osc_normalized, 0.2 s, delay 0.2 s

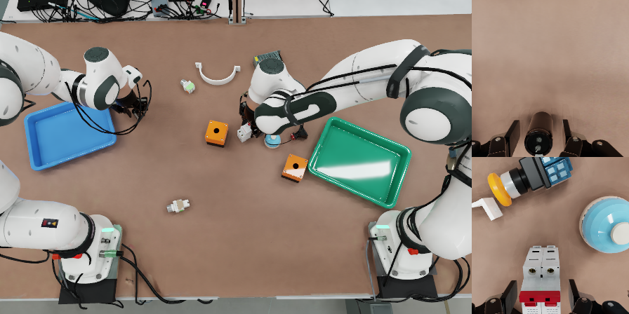R 391 -26 43, -8 15 -99, -86 -51 -1, 61. L 480 428 24, -1 0 -100, 10 -100 0, 52. Camera -91 17 1036, 35 1 -94, -1 -100 -1

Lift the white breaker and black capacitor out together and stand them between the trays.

[0.000, 0.000, 0.000, 0.000, 0.000, 0.000, -0.37, 0.002, -0.001, 0.001, 0.000, 0.000, 0.000, -0.17]
